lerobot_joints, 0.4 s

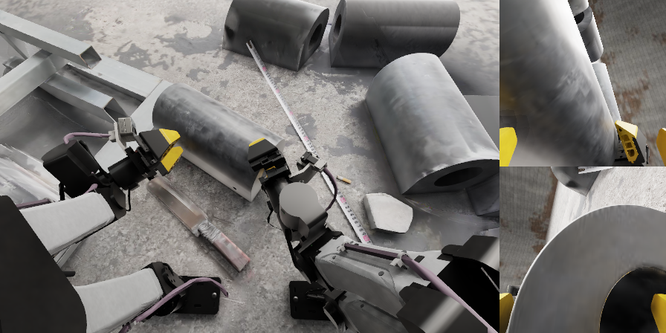R joints 37 81 5 64 17 76, 289 -16 119, 92 33 -20, -8 -33 -94, 94. L joints 35 85 22 32 82 -41, 295 183 151, 67 -74 -7, -19 -26 95, 94. Camera 57 4 559, 42 3 -91, 4 -100 -2
{"right_j1.pos": 37.0, "right_j2.pos": 80.8, "right_j3.pos": 5.5, "right_j4.pos": 63.7, "right_j5.pos": 17.2, "right_j6.pos": 76.5, "right_grip.pos": 100, "left_j1.pos": 35.2, "left_j2.pos": 84.7, "left_j3.pos": 22.3, "left_j4.pos": 31.8, "left_j5.pos": 82.5, "left_j6.pos": -41.1, "left_grip.pos": 100}

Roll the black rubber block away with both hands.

{"right_j1.pos": 37.0, "right_j2.pos": 80.6, "right_j3.pos": 7.4, "right_j4.pos": 62.8, "right_j5.pos": 17.2, "right_j6.pos": 76.7, "right_grip.pos": 100, "left_j1.pos": 34.6, "left_j2.pos": 85.2, "left_j3.pos": 22.3, "left_j4.pos": 32.1, "left_j5.pos": 82.0, "left_j6.pos": -41.0, "left_grip.pos": 100}
